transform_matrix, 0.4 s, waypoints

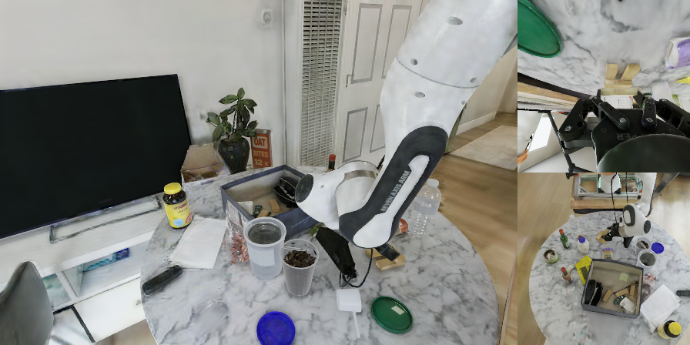R 402 -35 63, -38 -63 -68, 87 -50 -3, 75. Camera 247 571 577, 66 -60 -45, -69 -72 -5
matrix: 0.319 0.867 -0.383 0.402 0.597 -0.497 -0.629 -0.035 -0.736 -0.028 -0.676 0.063; gripper: 0.075

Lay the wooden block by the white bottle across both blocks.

matrix: 0.334 0.864 -0.377 0.414 0.580 -0.504 -0.640 -0.032 -0.743 -0.005 -0.669 0.054; gripper: 0.035
